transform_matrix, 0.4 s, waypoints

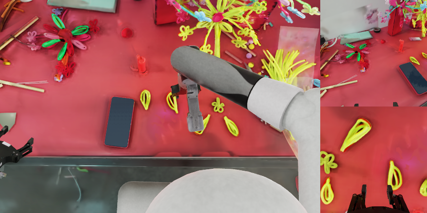R 449 5 48, 1 0 -100, -20 98 -1, 41. L 257 449 200, 75 -28 -60, -36 -93 -2, 69. Camera 115 63 1138, 26 2 -97, 6 -100 0
right matrix: -0.979 -0.203 0.006 0.449 -0.203 0.979 -0.004 0.005 -0.005 -0.006 -1.000 0.048; gripper: 0.041
left matrix: 0.551 -0.358 0.754 0.257 -0.226 -0.933 -0.278 0.449 0.803 -0.017 -0.595 0.200; gripper: 0.069

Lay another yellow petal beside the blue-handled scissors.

right matrix: -0.975 -0.224 0.002 0.426 -0.224 0.975 -0.001 0.043 -0.002 -0.001 -1.000 0.043
